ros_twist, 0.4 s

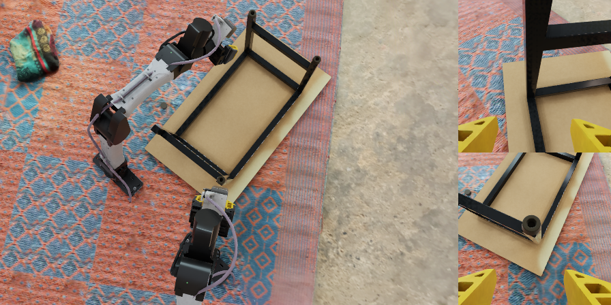R 159 -128 341, 60 35 -72, 51 -86 0, 55. L 554 200 236, 79 -14 -60, -12 -99 6, 55. Camera 147 -187 1366, 13 12 -98, 69 -73 0

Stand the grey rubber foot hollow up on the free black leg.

right_twist: {linear: {x: 0.000, y: 0.000, z: 0.000}, angular: {x: 0.00, y: 0.00, z: 0.00}}
right_gripper: {position: 0.056}
left_twist: {linear: {x: -0.193, y: 0.049, z: -0.156}, angular: {x: 0.00, y: 0.95, z: 0.16}}
left_gripper: {position: 0.056}
